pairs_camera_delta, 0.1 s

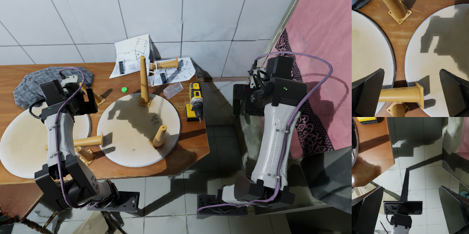R 255 -18 677, 0 1 100, 100 4 0, 87. L -394 -45 823, -6 -31 95, 100 -9 3, 87. Camera 891, 1 -51 -86

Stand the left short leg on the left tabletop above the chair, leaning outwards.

L: position x=-22 y=-18 z=+30 rotation rx=+7.5 ry=+1.5 rz=-0.4
